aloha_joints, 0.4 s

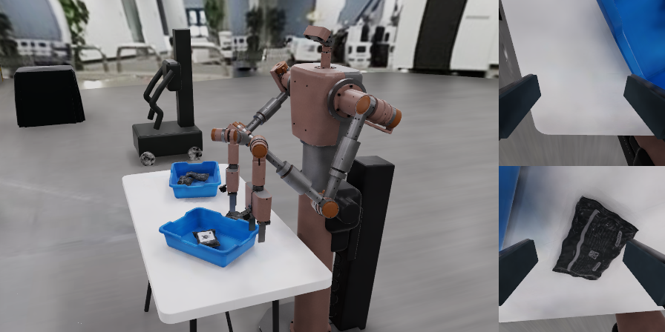R joints 148 -108 -135 -57 33 101 73, 426 59 74, 6 13 -99, -36 -92 -15, 78. L joints -115 -84 103 -110 -13 131 -19, 458 416 135, 3 0 -100, 1 -100 0, 78. Camera 943 1677 868, -32 -88 -34, -94 34 0
[-1.999, -1.473, 1.801, -1.927, -0.232, 2.287, -0.338, 1.00, 2.582, -1.888, -2.349, -1.001, 0.568, 1.769, 1.273, 1.00]

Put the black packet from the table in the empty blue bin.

[-1.999, -1.473, 1.801, -1.927, -0.232, 2.287, -0.338, 0.99, 2.616, -1.889, -2.347, -0.938, 0.646, 1.791, 1.454, 1.00]
